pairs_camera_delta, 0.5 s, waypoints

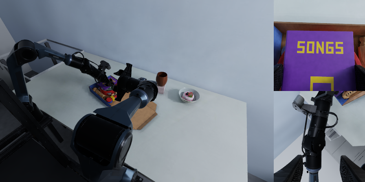R -100 -51 634, -63 -22 75, -31 95 1, 45. L -196 -64 944, 39 33 86, 73 47 -51, 86. Camera 657, 0 -74 -67

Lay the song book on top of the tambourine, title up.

R: position x=+0 y=+0 z=+0 rotation rx=+0.1 ry=+0.0 rz=+0.0 grip=+1 | L: position x=+0 y=+15 z=+11 rotation rx=-0.3 ry=-0.4 rz=+0.6 grip=-12
